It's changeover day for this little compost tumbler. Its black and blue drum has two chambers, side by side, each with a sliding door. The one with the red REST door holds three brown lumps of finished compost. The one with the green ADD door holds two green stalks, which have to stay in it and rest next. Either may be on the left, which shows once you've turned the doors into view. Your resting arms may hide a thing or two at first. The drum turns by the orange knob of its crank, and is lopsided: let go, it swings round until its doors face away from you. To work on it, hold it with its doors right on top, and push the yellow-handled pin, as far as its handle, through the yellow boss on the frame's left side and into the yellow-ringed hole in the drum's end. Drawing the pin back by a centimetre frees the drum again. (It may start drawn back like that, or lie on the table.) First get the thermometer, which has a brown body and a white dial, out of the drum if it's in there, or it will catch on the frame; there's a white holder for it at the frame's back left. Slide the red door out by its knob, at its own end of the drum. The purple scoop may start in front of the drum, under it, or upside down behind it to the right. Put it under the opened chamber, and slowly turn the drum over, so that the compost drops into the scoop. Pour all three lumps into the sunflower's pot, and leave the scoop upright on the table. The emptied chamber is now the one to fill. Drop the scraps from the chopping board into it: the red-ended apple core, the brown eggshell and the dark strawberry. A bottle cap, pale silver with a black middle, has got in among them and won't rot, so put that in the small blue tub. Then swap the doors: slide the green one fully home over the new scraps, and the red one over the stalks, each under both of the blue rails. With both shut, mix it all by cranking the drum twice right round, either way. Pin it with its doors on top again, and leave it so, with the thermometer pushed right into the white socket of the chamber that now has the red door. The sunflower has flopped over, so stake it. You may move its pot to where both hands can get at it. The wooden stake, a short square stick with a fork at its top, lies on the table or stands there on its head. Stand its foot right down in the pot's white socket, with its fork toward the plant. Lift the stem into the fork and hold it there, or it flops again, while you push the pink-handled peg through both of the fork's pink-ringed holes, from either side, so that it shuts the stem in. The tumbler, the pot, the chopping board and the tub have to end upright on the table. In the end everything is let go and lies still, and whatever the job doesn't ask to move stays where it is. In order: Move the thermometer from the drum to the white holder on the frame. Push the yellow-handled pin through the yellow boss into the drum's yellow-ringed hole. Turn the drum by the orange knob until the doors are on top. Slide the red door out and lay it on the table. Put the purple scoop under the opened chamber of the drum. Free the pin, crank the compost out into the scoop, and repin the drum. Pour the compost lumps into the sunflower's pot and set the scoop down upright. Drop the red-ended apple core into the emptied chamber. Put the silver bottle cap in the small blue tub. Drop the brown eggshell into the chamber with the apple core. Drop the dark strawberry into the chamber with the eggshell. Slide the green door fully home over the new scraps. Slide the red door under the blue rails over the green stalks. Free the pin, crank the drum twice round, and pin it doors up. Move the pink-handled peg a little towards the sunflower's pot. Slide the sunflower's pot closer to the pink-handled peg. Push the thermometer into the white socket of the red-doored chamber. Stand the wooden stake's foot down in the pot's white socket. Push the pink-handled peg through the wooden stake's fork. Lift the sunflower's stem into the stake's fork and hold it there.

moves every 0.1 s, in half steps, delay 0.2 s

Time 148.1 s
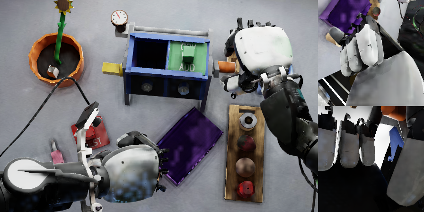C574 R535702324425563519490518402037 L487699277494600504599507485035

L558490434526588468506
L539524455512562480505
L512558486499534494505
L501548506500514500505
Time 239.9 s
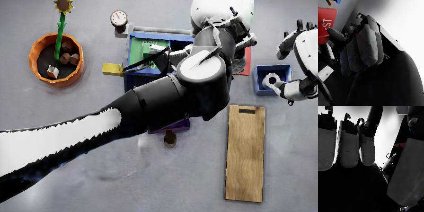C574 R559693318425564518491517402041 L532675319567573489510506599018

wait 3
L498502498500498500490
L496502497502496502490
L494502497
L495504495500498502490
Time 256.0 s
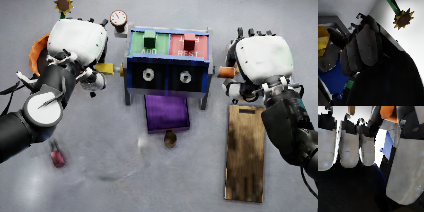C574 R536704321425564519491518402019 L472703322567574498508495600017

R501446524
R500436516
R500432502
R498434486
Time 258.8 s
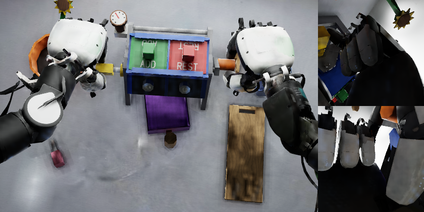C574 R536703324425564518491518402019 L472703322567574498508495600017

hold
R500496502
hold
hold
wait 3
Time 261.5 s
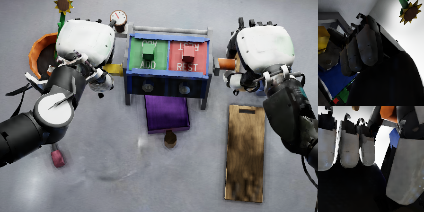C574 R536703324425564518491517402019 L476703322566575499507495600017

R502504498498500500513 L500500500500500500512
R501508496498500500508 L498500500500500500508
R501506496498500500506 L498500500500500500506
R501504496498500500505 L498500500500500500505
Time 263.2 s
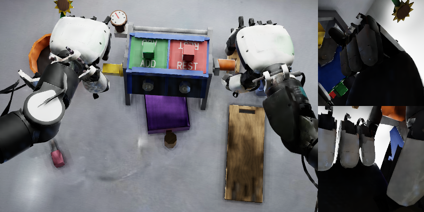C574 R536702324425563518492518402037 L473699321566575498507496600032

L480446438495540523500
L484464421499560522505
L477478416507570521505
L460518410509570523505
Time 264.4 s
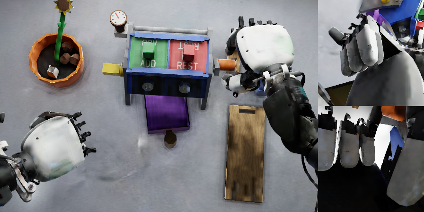C574 R536702324425563518491518402037 L450704284499600492591504542033

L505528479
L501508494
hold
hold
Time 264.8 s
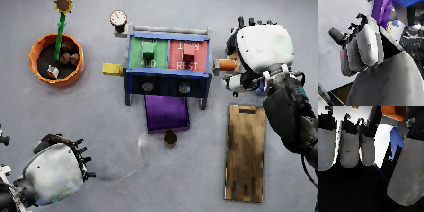C574 R536702324425563518491518402037 L450712279501600498593500536033

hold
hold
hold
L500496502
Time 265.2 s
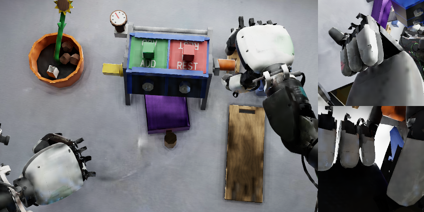C574 R536702324425563518491518402037 L450712279501600498593500536033

L500494500
L500486498500506502500
L500478498502510502500
L494484499494476499500
L490492499483440496500
L496502472478428489500
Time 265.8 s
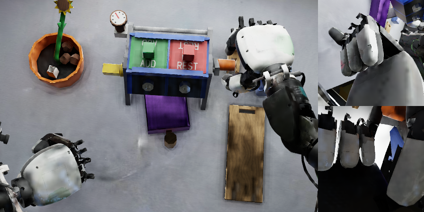C574 R536702324425563518491518402037 L449709279500600498593501537033

L503506447477426479500
L508502422481430478500
L508496408488432481500
L522504433496446482500
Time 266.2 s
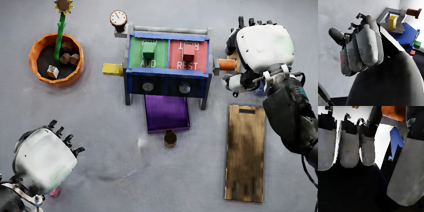C574 R536702324425563518491518402037 L444709274514598488554502584033

L526516464500460486500
L525516487501482492500
L520506495501496496500
L510502497
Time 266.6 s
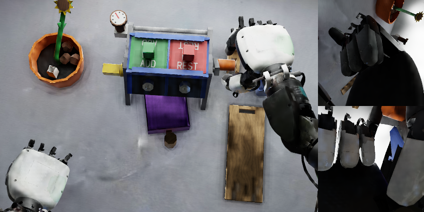C574 R536702324425563518491518402037 L445711265524597492528501596033

L504500498
L504502498
L504502498
hold
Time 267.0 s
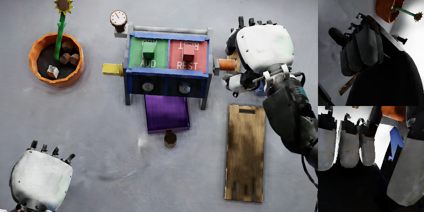C574 R536702324425563518491518402037 L446711265525597493527500596033

hold
hold
L502518500500504498500
L504538499498508498500
L498544498498506500500
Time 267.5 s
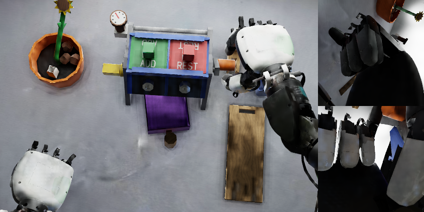C574 R536702324425563518491518402037 L447711265526596494527499596033

L498540496498506500500
L499528496
L498518498
L498510500500500500465
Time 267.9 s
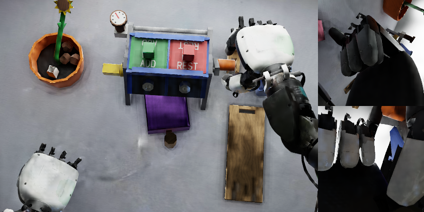C574 R536702324425563518491518402037 L448719265527596491532500595033

L498504500500500500465
L498502500500500502479
L498500500500500502488
L500500500500500500488
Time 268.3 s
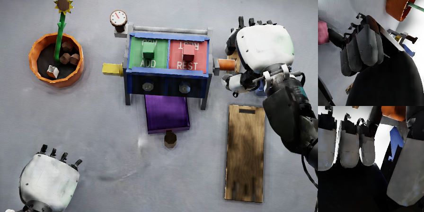C574 R536702324425563518491518402037 L448720265527596491532500595016

L498500500500500500488
L500484500
L500466500
L498448502
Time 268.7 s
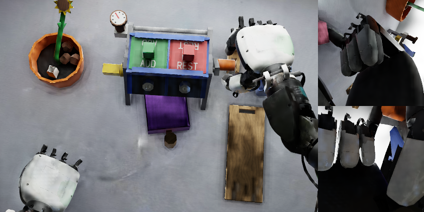C574 R536702324425563518491518402037 L448720264526596491532500595016

L499436506
L497456506
L497478506
L498494502
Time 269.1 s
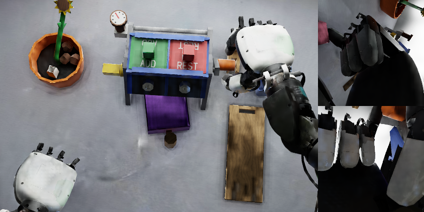C574 R536702324425563518491518402037 L448710265526596492532499595016

hold
hold
hold
L494488497499520504490
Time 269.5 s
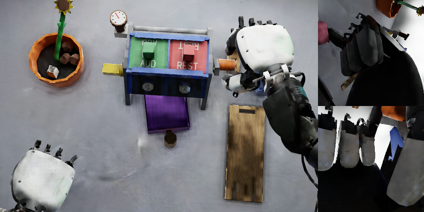C574 R536702324425563518491518402037 L447710265526596492532499595016

L489476493499542508490
L472492500498564516490
L457514508497578523490
L448526521501580522490
L446526531507578519490
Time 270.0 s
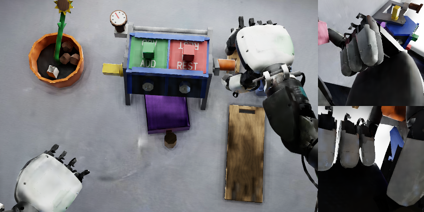C574 R536702324425563518491518402037 L450708263520597483565500576016

L449522539508580515490
L453520540507580509490
L457516542504580503490
L461512545502578500490
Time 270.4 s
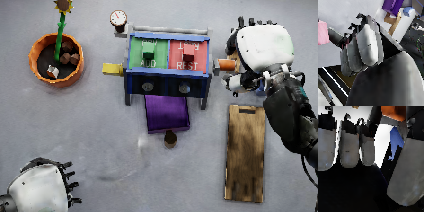C574 R536702324425563518491518402037 L444712265498598478597508523016

L473496554499578496490
L483484559495578493490
L503496554491564493490
L520514544485550496490
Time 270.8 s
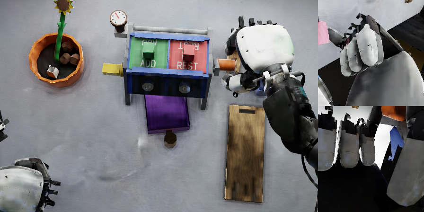C574 R536702324425563518491518402037 L436713269481596479589508456016

L529532524491524493490
L532542514500502488490
L512536498
L495524491
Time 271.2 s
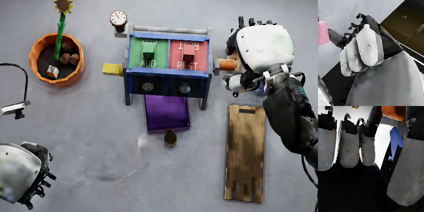C574 R536702324425563518491518402037 L439716275481596479579503439016

L499510496498500502523
L500504500500498500523
L500502500500498500516
L498502500498500500510
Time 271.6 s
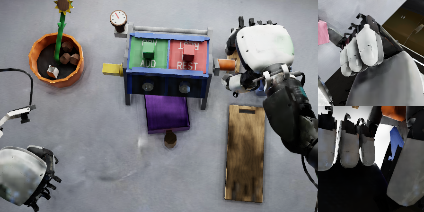C574 R536702324425563518491518402037 L440719274481596478579502439019

L498502500500500500507
L500502500500500500506
L500502498500500500505
L500500500500500500505
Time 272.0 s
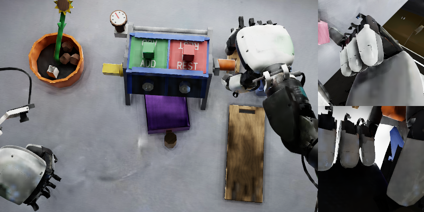C574 R536702324425563518491518402037 L439719275481596479580502440027

L500500500500500500505
L502500500500500500505
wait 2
L500492500
L500486500
L496462501498506502500
L492440503499510504500
L495450511508472497500
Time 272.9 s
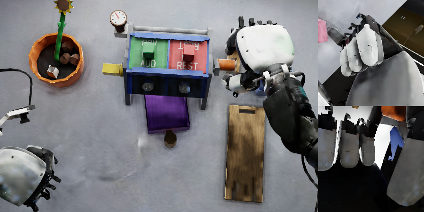C574 R536702324425563518491518402037 L438718273478595477578503438028

L496470515515432492500
L477496495506420503500
L473506479497420508500
L492504481494420503500
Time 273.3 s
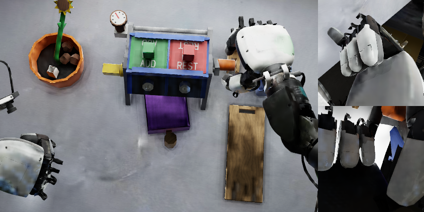C574 R536702324425563518491518402037 L441710278494598479593498464028

L505500479494422499500
L516498486493420493500
L525496493492418487500
L533494504493418481500
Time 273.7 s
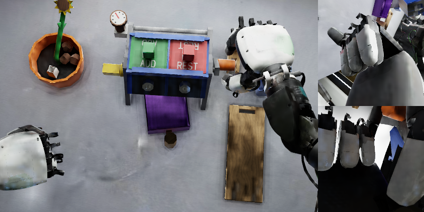C574 R536702324425563518491518402037 L441709280510598480597495525028

L540492511495420476500
L548488526498424472496
L555486539500426466500
L561484555501426464500
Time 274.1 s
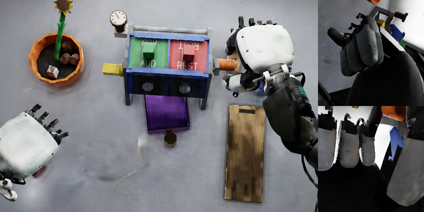C574 R536702324425563518491518402037 L443707286533594496556484581028

L565478568501428464500
L569470582501428462500
L569464594499428464500
L559458611496428468500
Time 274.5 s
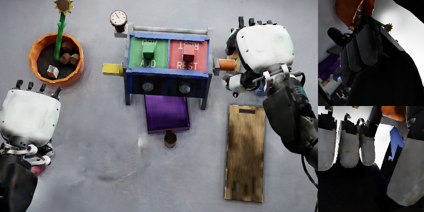C574 R536702324425563518491518402037 L448706296547587514506480598028

L552454624494428472500
L535480600490440485500
L519506572485454496500
L513514535488476500500
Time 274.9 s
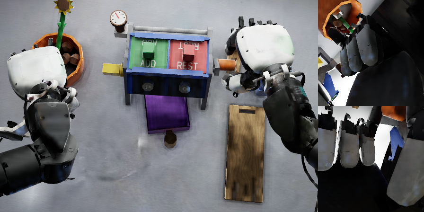C574 R536702324425563518491518402037 L454700314548581533454491588028

L511502521500492500500
L505498507
hold
hold
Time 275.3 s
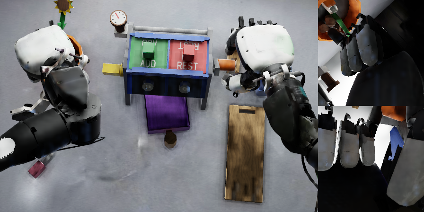C574 R536702324425563518491518402037 L456702320544583535441497581028

hold
L500516502
L500534502
L502540500
L504536499
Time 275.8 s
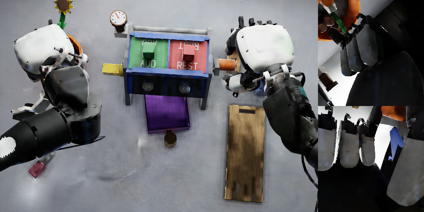C574 R536702324425563518491518402037 L456703321544582537440496580028

L504524499
L502516500
L500508500498502500473
L500504500498502500473
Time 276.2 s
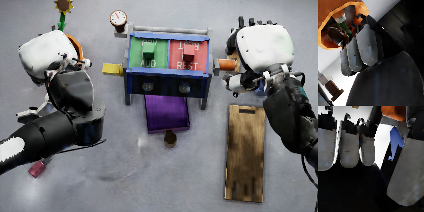C574 R536702324425563518491518402037 L456709321543583536440496580028

L500500500500502500486
hold
hold
hold
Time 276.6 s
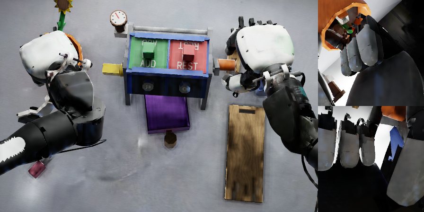C574 R536702324425563518491518402037 L456709321544583535441497581004

L498500488500508500500
L497500476500514498500
L489500459498524498500
L481500450496530501500
L476500437496538501500
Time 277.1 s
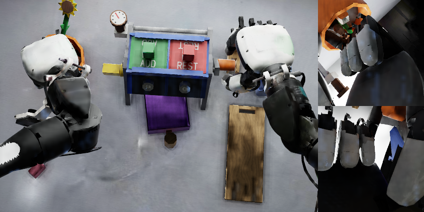C574 R536702324425563518491518402037 L457710318547582532447497585004

L473500429496544501500
L468502425494546503500
L467504430494546503500
L468504436494546503500
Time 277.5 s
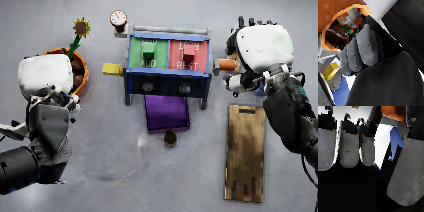C574 R536702324425563518491518402037 L455710308554582517474497597004

L468504438494544503500
L470504441494544503500
L473506447495544505500
L474504455497542504500
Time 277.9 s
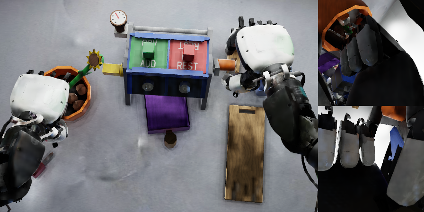C574 R536702324425563518491518402037 L453710297558582498508497600004

L479504458499542504500
L482504466499542506500
L487504474499542504500
L491502479499544504500
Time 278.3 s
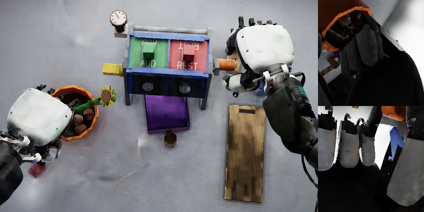C574 R536702324425563518491518402037 L453710288554582478541497591004

L496502484501544504500
L505502489502544502500
L513502492502544502500
L524500497502540500500
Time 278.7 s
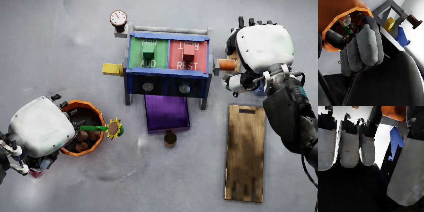C574 R536702324425563518491518402037 L453710283540583460573498569004

L532500498502538498500
L534500500501530494500
L534500502501524494500
L524500501499514496527
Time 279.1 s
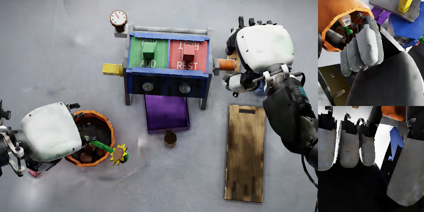C574 R536702324425563518491518402037 L456710281528583452587499549004

L518500500499504496527
L510502499500500498519
L504500499500500500512
L504500498500500498509
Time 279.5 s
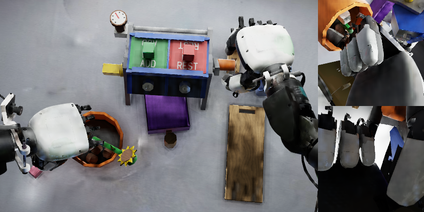C574 R536702324425563518491518402037 L459710282525583450591498542015

L504498498500500498507
L502500498500502500505
L502500500500502500505
L500500500500500500505
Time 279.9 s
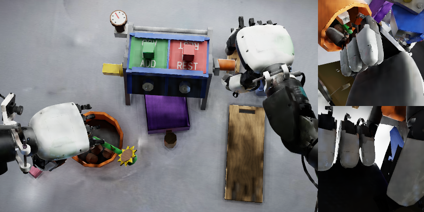C574 R536702324425563518491518402037 L459710282525583450591498542020

L500500500500500500505
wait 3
R519484493502502500500 L500492500
R539468487504502498500 L500484500
R567446487502508504500 L499468492502504502500
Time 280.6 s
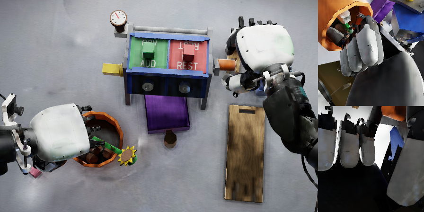C574 R536702324425563518492518402037 L459710281525583450591498541021

R588430495501514510500 L494456487502510504500
R558432531481508527495 L500446532497476492508
R522444564461500543495 L509440584493440481508
R477470588467486524490 L507460620491434479510
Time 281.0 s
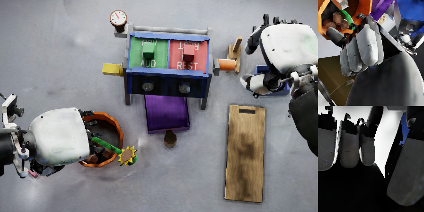C574 R547692323421558519486512402037 L461703280528581448590497543022

R445494594482472498492 L509478632489444479508
R443532560487470490494 L516488637487448475509
R449556525485476494500 L524488636486450470508
R472546504488488498500 L527488634484450466509
